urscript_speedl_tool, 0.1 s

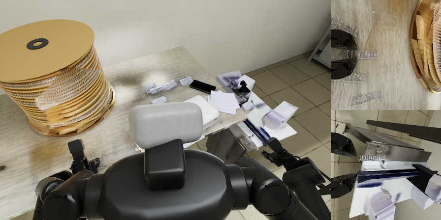R 562 983 525, 6 70 71, 81 -45 37, 36. L -367 837 392, -23 77 60, 94 0 35, 17. Camera 849, -2 76 65, 100 2 0

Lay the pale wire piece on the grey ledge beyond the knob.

speedl(in_tool([0.000, 0.000, 0.000, 0.00, 0.00, 0.00]), a=5) # right
rq_move(157) # right
speedl(in_tool([-0.006, -0.001, 0.007, 0.00, 0.00, 0.00]), a=5) # left
rq_move(234) # left
